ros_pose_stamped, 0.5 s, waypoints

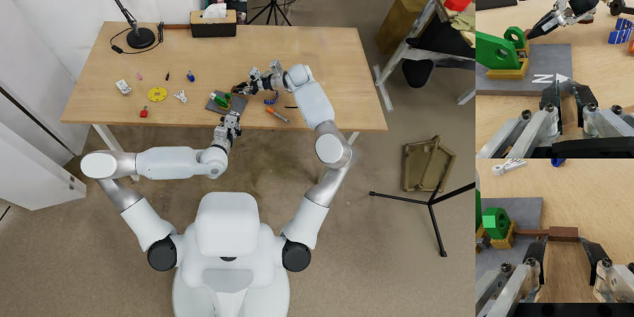R 688 -20 22, 28 81 -52, 94 -35 -4, 31. L 535 -22 19, 91 -26 -33, -28 -96 0, 9. Camera -131 -18 877, 48 -1 -88, 0 -100 1
right_pose: {position: {x: 0.6884, y: -0.0199, z: 0.0219}, orientation: {x: -0.720, y: -0.490, z: -0.394, w: 0.294}}
right_gripper: {position: 0.0312}
left_pose: {position: {x: 0.5351, y: -0.0216, z: 0.0187}, orientation: {x: 0.809, y: -0.114, z: 0.571, w: 0.082}}
left_gripper: {position: 0.0089}

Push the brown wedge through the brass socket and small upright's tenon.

right_pose: {position: {x: 0.6787, y: -0.0170, z: 0.0195}, orientation: {x: -0.721, y: -0.491, z: -0.391, w: 0.294}}
right_gripper: {position: 0.0195}
left_pose: {position: {x: 0.5349, y: -0.0214, z: 0.0158}, orientation: {x: 0.811, y: -0.114, z: 0.568, w: 0.081}}
left_gripper: {position: 0.0088}
